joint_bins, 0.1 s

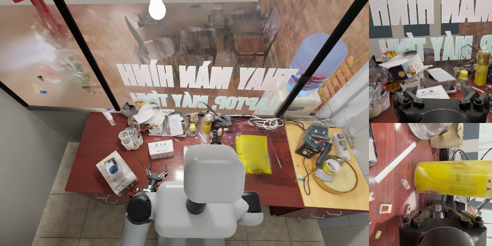R joints 125 -87 -159 68 -85 -12 -6, 668 -181 30, 94 -5 -35, 35 2 94, 21. L joints 125 -75 -37 -137 -9 -3 2, 297 211 239, 95 -16 -26, -17 -99 -1, 89. Camera -120 22 1423, 52 3 -86, 2 -100 -2

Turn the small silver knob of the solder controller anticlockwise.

132 128 128 121 128 129 131 58 128 128 128 128 128 128 128 255
